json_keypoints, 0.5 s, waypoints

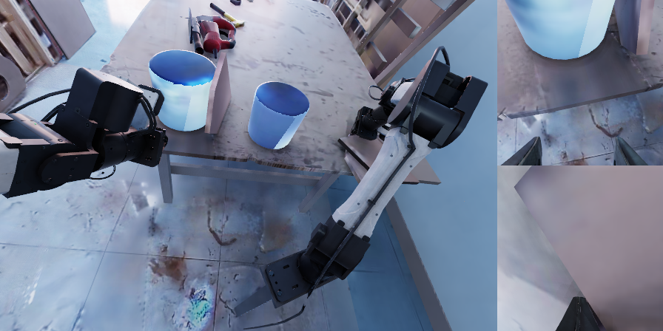R 350 -731 24, 40 -25 -88, -73 49 -47, 0. L 333 -46 134, 64 -46 -61, -56 -83 3, 45. Camera -28 -34 507, 51 -39 -77, -37 -91 21
{"right": {"points": [302.0, -700.7, 129.4, 357.1, -735.7, 28.2, 342.5, -725.8, 18.8]}, "left": {"points": [255.7, 8.8, 207.5, 314.7, -73.2, 135.1, 351.1, -19.3, 132.9]}}

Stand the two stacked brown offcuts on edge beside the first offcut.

{"right": {"points": [281.7, -696.7, 118.5, 328.5, -726.8, 11.7, 313.3, -716.3, 4.0]}, "left": {"points": [238.3, 60.8, 230.7, 290.9, -23.4, 155.9, 331.1, 27.8, 154.9]}}
